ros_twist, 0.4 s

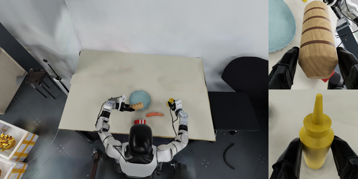R 418 -244 62, 84 42 -34, 45 -90 0, 38. L 322 62 107, 5 -94 -33, -65 -29 71, 48. Camera -95 42 1193, 47 1 -88, 7 -100 2

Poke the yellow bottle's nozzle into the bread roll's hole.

right_twist: {linear: {x: -0.004, y: -0.003, z: -0.006}, angular: {x: 0.01, y: 0.04, z: 0.00}}
right_gripper: {position: 0.074}
left_twist: {linear: {x: 0.000, y: 0.000, z: 0.000}, angular: {x: 0.00, y: 0.00, z: 0.00}}
left_gripper: {position: 0.046}
